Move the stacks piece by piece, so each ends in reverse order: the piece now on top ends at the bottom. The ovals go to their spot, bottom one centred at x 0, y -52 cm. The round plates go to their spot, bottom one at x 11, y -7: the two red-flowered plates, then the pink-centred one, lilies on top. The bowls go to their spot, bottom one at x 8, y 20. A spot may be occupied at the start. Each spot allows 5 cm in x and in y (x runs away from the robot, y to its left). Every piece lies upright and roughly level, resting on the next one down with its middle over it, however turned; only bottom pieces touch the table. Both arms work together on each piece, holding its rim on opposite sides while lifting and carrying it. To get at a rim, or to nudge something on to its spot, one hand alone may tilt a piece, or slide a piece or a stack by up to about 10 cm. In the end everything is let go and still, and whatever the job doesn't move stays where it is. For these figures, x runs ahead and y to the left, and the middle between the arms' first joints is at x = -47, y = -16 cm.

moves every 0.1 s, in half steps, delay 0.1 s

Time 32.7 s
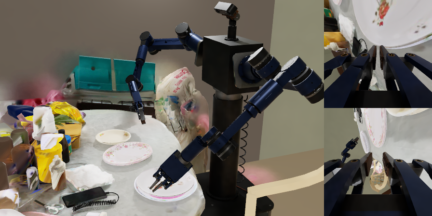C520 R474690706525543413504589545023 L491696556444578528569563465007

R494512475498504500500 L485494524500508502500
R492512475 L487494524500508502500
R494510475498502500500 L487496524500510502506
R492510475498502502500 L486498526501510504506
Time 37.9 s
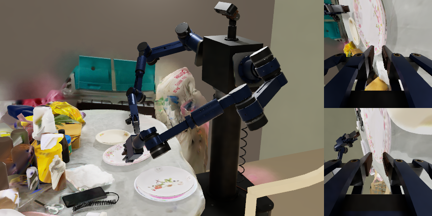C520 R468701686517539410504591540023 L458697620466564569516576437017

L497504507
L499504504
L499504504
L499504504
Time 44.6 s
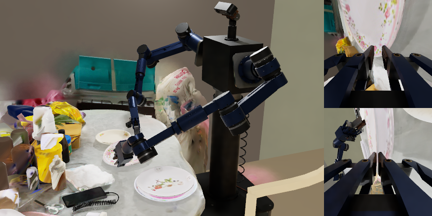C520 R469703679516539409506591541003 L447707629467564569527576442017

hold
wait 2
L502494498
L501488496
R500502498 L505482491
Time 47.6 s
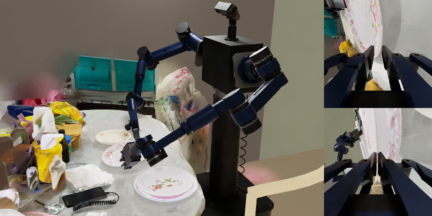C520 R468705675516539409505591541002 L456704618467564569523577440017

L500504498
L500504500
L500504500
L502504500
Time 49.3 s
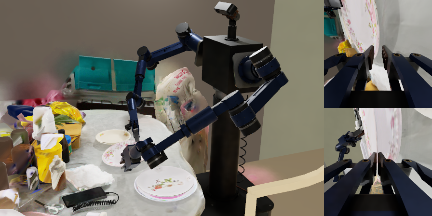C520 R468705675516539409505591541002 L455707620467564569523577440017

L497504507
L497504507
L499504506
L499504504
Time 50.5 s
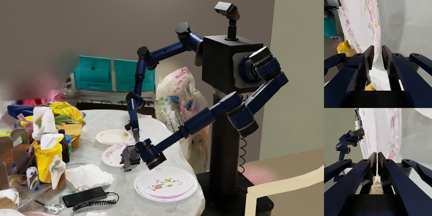C520 R468705675516539409505591541002 L455710623468564570523577440017

L498502502
L498504502
L499504504
hold
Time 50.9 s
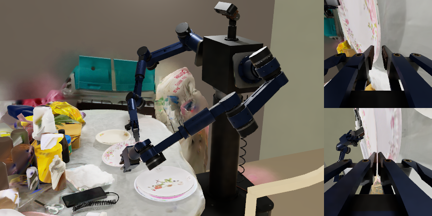C520 R468705675516539409505591541002 L454710623468564570523577440017

hold
L500500500500498500483
L500500500500498500483
L500500500500500500491
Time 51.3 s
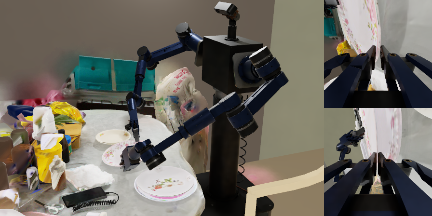C520 R468705675516539409506591541002 L454711624467564570522577440009

L500500500500500498491
L500500500500498498491
hold
hold
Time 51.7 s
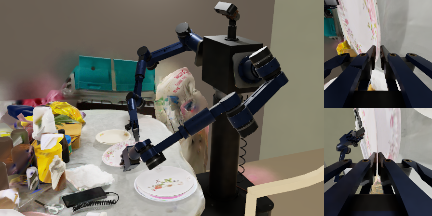C520 R468705675516539409506591541002 L454711624468564569523577440009

hold
hold
R500488502 L500488500
R500478502 L500476500500500500491
R500484500 L498482502
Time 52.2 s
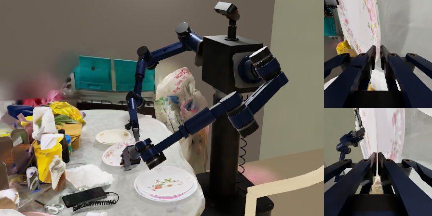C520 R468704675516539409506591541002 L455709624468564569524576440009

R497490509501498504498 L499484508499502504491
R496488517501496504498 L500480514
R495486519 L500478516
R493492521500496502498 L499482518499500504491
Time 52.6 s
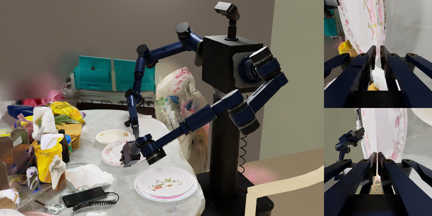C520 R468701678517540410504591541003 L455706626467564569523576440009

R494498525501494504498 L499486522
R492500527501494504498 L502488524497502505491
R492502527501496504498 L500490524
R492504527501496504498 L500490524499500504491
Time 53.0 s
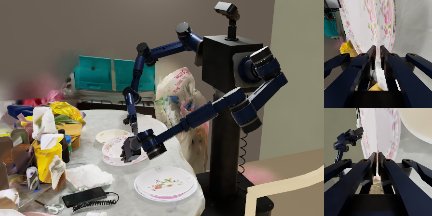C520 R466700683519540411500591541003 L455703630466565568522576439009

R492506527500496502498 L500492526499500504492
R494506527500496502498 L500494526
R494504527500496502498 L500496526499500504492
R492504527500496502497 L500496526
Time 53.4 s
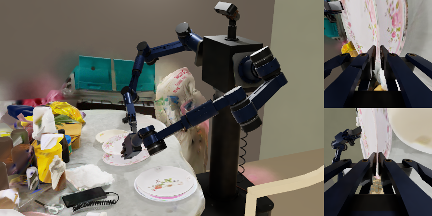C520 R465701688521541411497591541003 L454702636464564568520576438009

R492504527 L502496528498500502492
R494502527502498502497 L500498526
R492502529 L500498528498498500492
R492502529502498502497 L498498527
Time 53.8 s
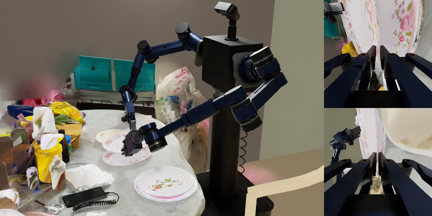C520 R464701694523542412495591542003 L454701641462565566520576438009

R492502527 L498498527
R492500527502498500497 L498500527500498502492
R494500529 L500500528
R494502529502498500497 L500500528
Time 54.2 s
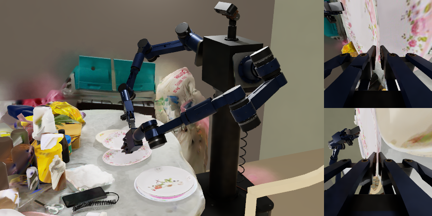C520 R463701700524543413494590542004 L454701647461565566521576438009

R492502527 L498498527498500500492
R494500527504498501497 L498498527
R494500529 L496498529
R494500529 L496500529500500500492
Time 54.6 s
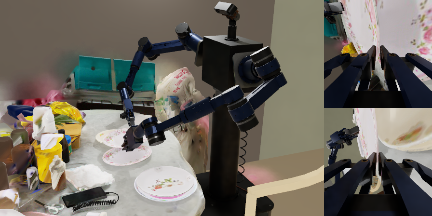C520 R462701706526544414493589544004 L454701652461565565522575438009

R494502529502500500497 L498500529
R494502529 L498500529
R494500527504500501497 L496500529
R494500529 L496500529
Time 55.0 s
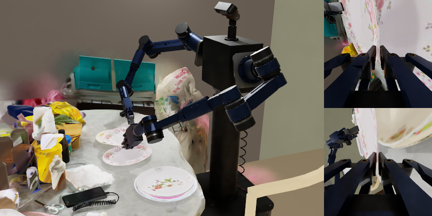C520 R461701712526546415492589545004 L453701658461565565523575438009

R494500529 L496500529498500500492
R494502529502502500496 L496500529
R496500527504502501496 L496498529
R496500529 L496498529
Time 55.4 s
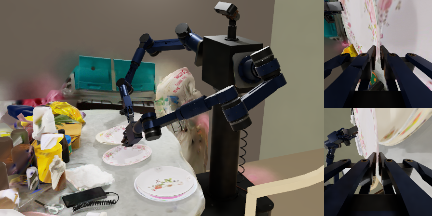C520 R460701717525547416492588547004 L452701664461566564523575438009

R496500529502500500496 L496498529
R496502529504502499496 L496500529498502500492
R496502527 L494500529
R498500527502502502496 L494498529
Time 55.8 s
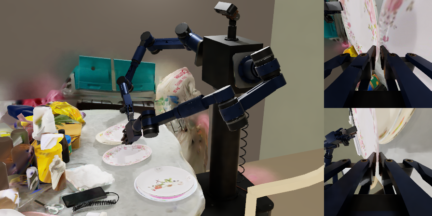C520 R459701723525549416492587549005 L451701670461566564523574437009

R498500529 L496500529500504502492
R498500529504502499496 L496500529
R496500529 L494500529
R496500527502502502496 L494498529498504500492
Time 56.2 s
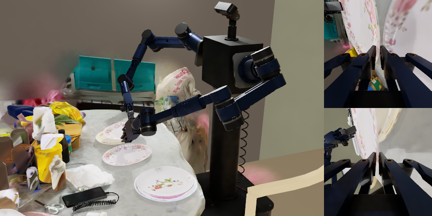C520 R459701729523551417492586551005 L450701676462566565522574437009

R496502527 L494498529
R498500529504502499496 L494498529
R498500529 L496500529
R498500529502502502495 L494500529500504500492
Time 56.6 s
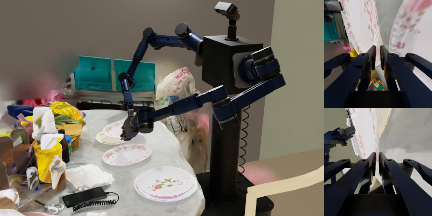C520 R459701735522553418492585552005 L449701682463567565522574436009

R496502527 L494498529
R498500527504502501495 L494498529
R498500529 L496500529
R498500529 L496500529498502500492
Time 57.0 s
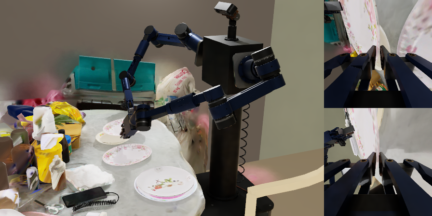C520 R458701740521555419492584554006 L448701687464567565521574436009

R496502527502502500495 L494500529
R496502527 L494498529
R498500529502502500495 L496498529500504500492
R498500529504502501495 L496500529
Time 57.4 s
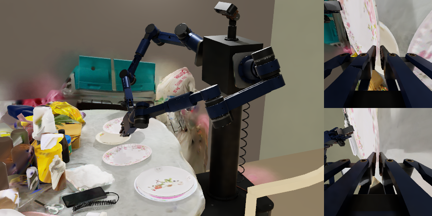C520 R458702746520555419493583555006 L447702693464567565521573435009

R496500529 L494500529
R496500529 L496500529
R496502529502502500495 L497498531
R496502529 L497498531
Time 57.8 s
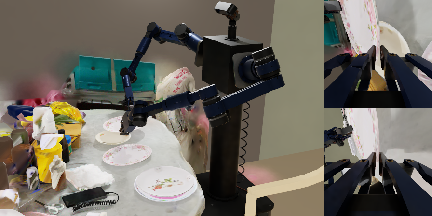C520 R457702752519557420493582557006 L446702699465567565520573435009

R496500527502500500495 L496498529
R496500527 L496500529
R494500529502500502495 L499500531
R494502529 L499498531
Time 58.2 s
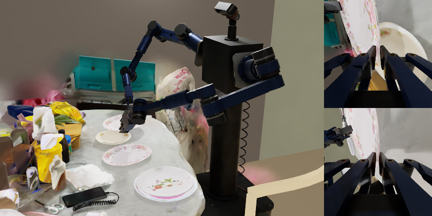C520 R456702758519558421493581558006 L445702705465567565520573435009

R496500529502500500495 L497498531
R496500529 L499500531498500500492
R494502529502500500494 L499500531
R494502527 L498498529
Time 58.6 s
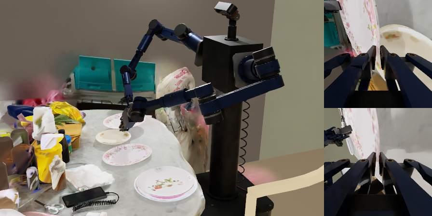C520 R455702764519559421493581559006 L444702711465568564520573434009

R494500527502498502494 L498498529
R494500529 L498498529500498500492
R494502529 L498500529
R494502527502498500494 L500500528
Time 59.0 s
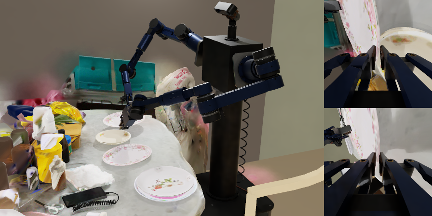C520 R455702769519560422491580559007 L444702716465568564521573435009

R494500527 L500500528500498502492
R494500527 L500498528
R494500527502498500494 L500498528498498500492
R494502527 L500500528
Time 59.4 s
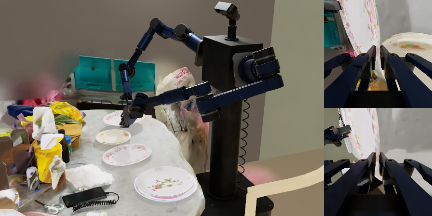C520 R454702775521560423490579560007 L444702722463568563522573435009

R492502527500498500494 L500500530500498500492
R492502529500496500494 L500500528
R492504527 L500502528500498502492
R492506526500498500494 L500504528
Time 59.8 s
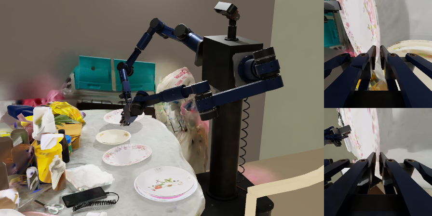C520 R452702781522561424489579560007 L443702728462568563524573436009

R494506525500498500494 L502506528500498500492
R494508525500496500494 L502506528
R494510525 L502510526500498500492
R493514523500498500494 L502512526498496502492
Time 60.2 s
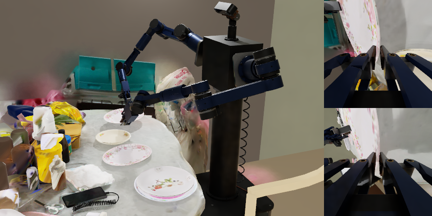C520 R450703787524561424487579559007 L443703733461568562525573436009

R493514523500496500494 L502512526
R495516521 L502516524500498500492
R495520519 L501518522
R495520519502498500494 L503518522
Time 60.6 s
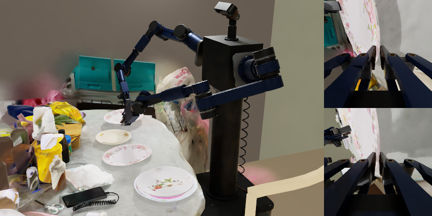C520 R449706792526561425486579559007 L443706738459568561527572436009

R498512510 L502512514
R499512504 L503512508500500502492
R498516502 L501516504
R500518502 L501516504
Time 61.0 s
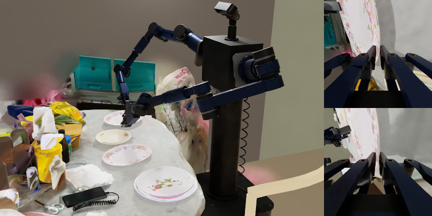C520 R448709794526561425485579559007 L443710740458568560527573437009

R500516502 L503514504
R500512502 L501512504
R500508500 L500508502
R500502500500500498514 L503502504500500500514
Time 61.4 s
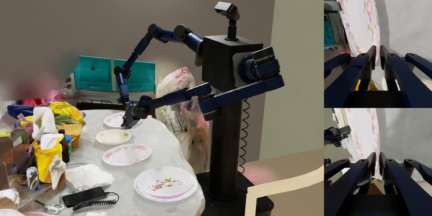C520 R448712794526561425485579559007 L443712740458568560527573437009

R500498500500498498507 L500498502500500500505
R500498500500500500505 L500496500
R500498500 L500496500
R500494502 L502494498
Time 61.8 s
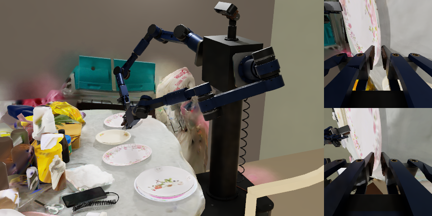C520 R448712794527561426484579559014 L444712741458568561528573438014

R499494506 L503492493
R496492511 L504488489
R494490513 L506486487
R492486517 L508482485
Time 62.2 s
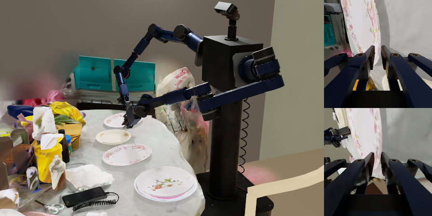C520 R448711796527561426484579559014 L445710740459568561529573438014

R493482519 L509480482
R492482517 L508480483
R495490509 L503490491
L498496498
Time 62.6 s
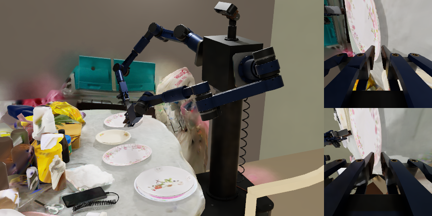C520 R447708799527561426484579559014 L447707737458568561529573438014

hold
hold
hold
R500500500500500498506 L500500500498502502506
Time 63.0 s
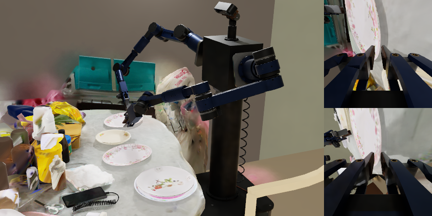C520 R447708799527561426485579559014 L447707736458568561529573438014

R500500500500500500506 L500500498498500500506
R501494492500500500505 L502492490500500500505
R505486479 L501484480
R503482477498502500500 L500484476
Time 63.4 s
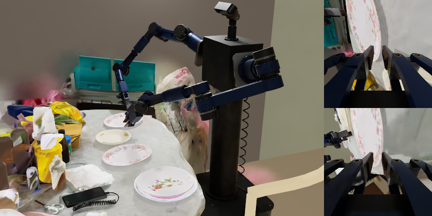C520 R447707798527561425485579559018 L447705736459568561528573438018

R503484477 L500486474498502500500
R505488477 L502490473
R504490475 L500490472
R504492475 L502492471
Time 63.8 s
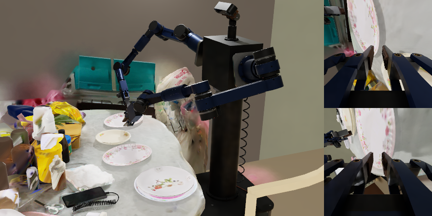C520 R448704793526560425486580559018 L447702731458568561527573437018

R504494475498502498500 L502494471502500502500
R504494475 L502496471
R504496473 L501500469
R506498471 L500498470500502500500
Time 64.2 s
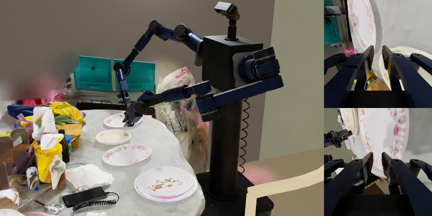C520 R449703787526559424487580558018 L448701725458567562526574438018

R506498473498502500500 L501498469
R504498475 L501498469
R504498473498502498500 L502500471
R506498473 L502500471500502500500
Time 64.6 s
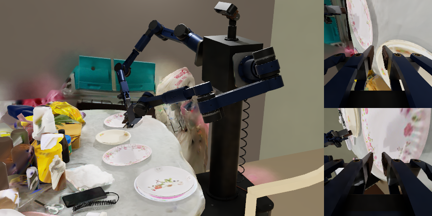C520 R450702782525559423487581558018 L448700719459567562526574438018

R506498473 L502500471
R506498473498502500500 L501500469
R506500473 L501500469
R506500473 L502502471
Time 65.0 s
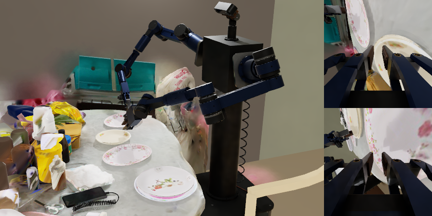C520 R451702776524558422488581557018 L448700712459566563525574438018

R504500473500502498500 L504502471500502500500
R504500473 L504500471
R506500473 L501500469
R506498471498500498500 L501502469
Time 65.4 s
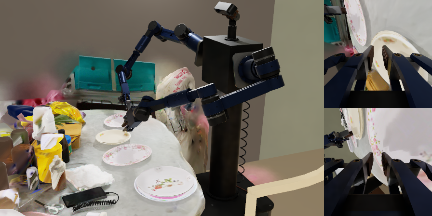C520 R452702771523558422490581557018 L449700707460566563524574437018

R506498471 L502502471502502500500
R506500473498502500500 L502500471
R506500473 L503502469
R506500473498502498500 L504502471
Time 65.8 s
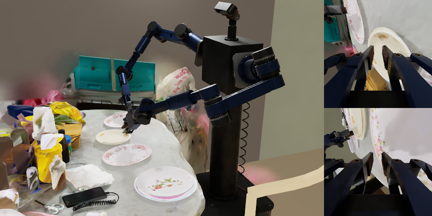C520 R453702765523557421490582556018 L449700701460566564523575438018

R504500473 L502502471
R506500473 L502500471
R506500473 L501500469500502500500
R506500473498502500500 L501500469
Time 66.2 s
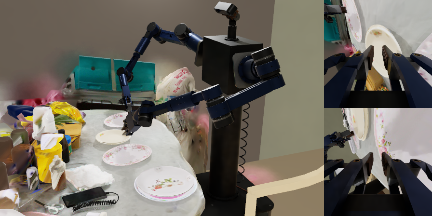C520 R454702759522556420491583555018 L450700695460566564523575438018

R506500473 L502502471
R506500473 L504502471
R506498471 L504500471
R506498473498502498500 L502500471
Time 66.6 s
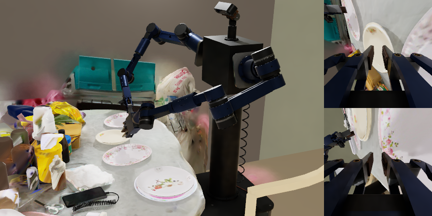C520 R455702753521555420492583555018 L450700689461565565522575438018

R504500473 L502500471500502500500
R506500473 L504502471
R506500471 L503502469
R506500473498502498500 L502500471
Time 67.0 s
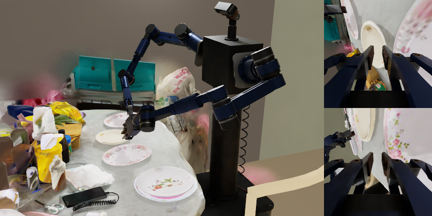C520 R456702748521555419493584554018 L451700683461565565522575438018

R506500473 L502500471502502500500
R506500473 L504502471
R506500473 L503502469
R506500473498502500500 L502500471
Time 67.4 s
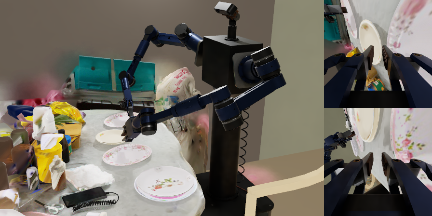C520 R457702742521554418494584554018 L451700677462565566521576438018

R506498471 L502500471
R506498473 L504502471
R506500473498500498500 L504502471500502500500
R506500471 L502502471
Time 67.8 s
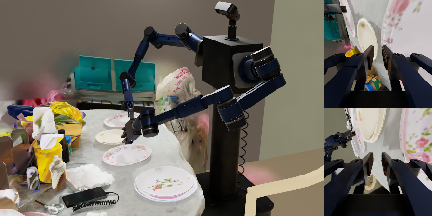C520 R458702736520553417495585553018 L452700672462565566521576438018

R506500471 L502500471
R506500473500502500500 L504500471
R506500473 L501502469
R508500473 L502502471
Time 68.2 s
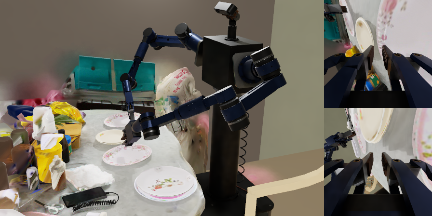C520 R459702730519553417495585553018 L452700666463565567520576438018

R506500473498502498500 L504500471500502500500
R506500473 L504500471
R506500473 L502502471
R506498471498500500500 L502502471
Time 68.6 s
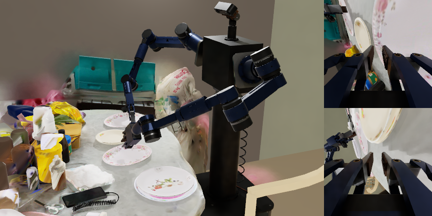C520 R460702725518552416497585552018 L453700660463564567519576438018

R506498471 L504502471502502500500
R506500473498502498500 L504500471
R506500473 L501502469
R506500471 L501502469
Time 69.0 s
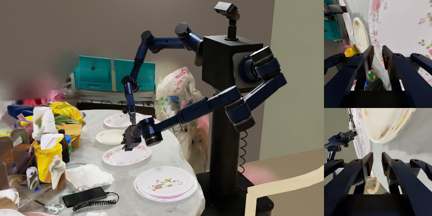C520 R462701719518550416497586551018 L453700654464564568519577438018

R506500471498502500500 L504500471
R506500473 L504500471500502500500
R508500473 L502500471
R506500473498502498500 L502502471
